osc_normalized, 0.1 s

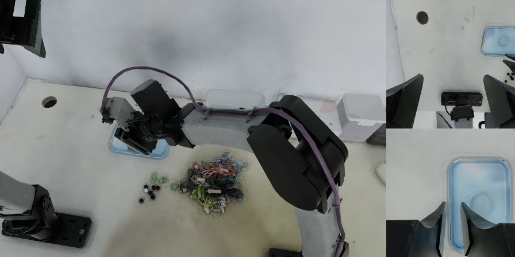R 228 158 60, 5 77 -64, 100 -4 4, 20. L 280 359 313, 48 1 -88, 2 -100 0, 87. Camera -107 -58 715, 53 8 -85, 16 -99 0

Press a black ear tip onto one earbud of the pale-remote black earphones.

[-0.021, -0.016, -0.004, -0.053, 0.050, -0.087, 0.53, 0.000, 0.000, 0.000, 0.000, 0.000, 0.000, -1.00]
